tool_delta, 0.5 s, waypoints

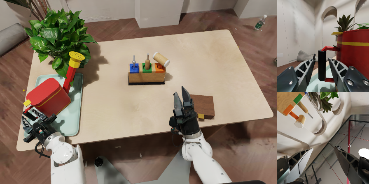R 164 609 331, -29 -57 77, -54 -56 -63, 63. L -471 732 291, -75 -5 66, 66 -1 75, 35. Camera 817, 0 88 48, 100 0 0

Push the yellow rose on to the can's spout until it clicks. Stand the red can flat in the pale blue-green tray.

R501500500501499500501 L502497458500499500501
